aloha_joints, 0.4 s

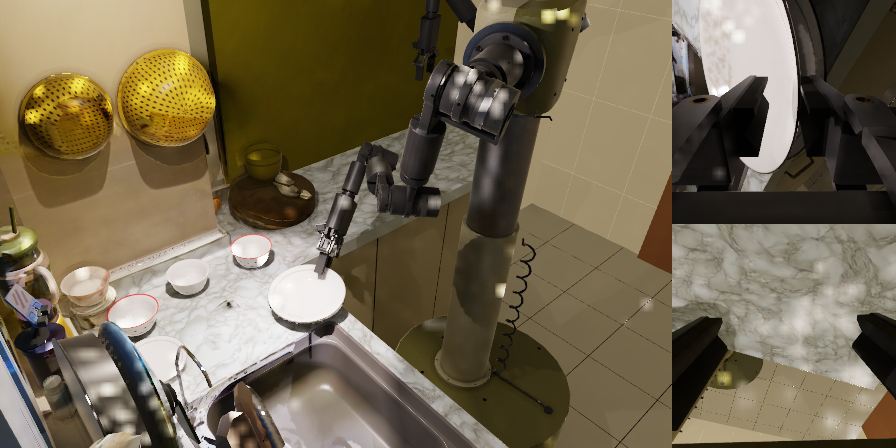R joints -39 54 77 -101 55 138 26, 466 -424 332, 2 0 -100, 0 -100 0, 78. L joints -103 -102 150 -67 18 122 -59, 389 372 60, -3 71 -71, 8 -70 -71, 19. Torso joints 340. Base. Head 51 50. Camera -215 1301 963, 43 -71 -56, -86 -52 0
[-1.792, -1.772, 2.609, -1.166, 0.312, 2.135, -1.037, 0.25, -0.676, 0.935, 1.340, -1.759, 0.965, 2.408, 0.463, 1.00, 0.340, 0.000, 0.000, 0.000, 0.895, 0.879]

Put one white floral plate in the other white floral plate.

[-1.772, -1.728, 2.588, -1.306, 0.302, 2.142, -1.007, 0.27, -0.676, 0.935, 1.340, -1.759, 0.965, 2.409, 0.463, 1.00, 0.340, 0.000, 0.000, 0.000, 0.893, 0.879]
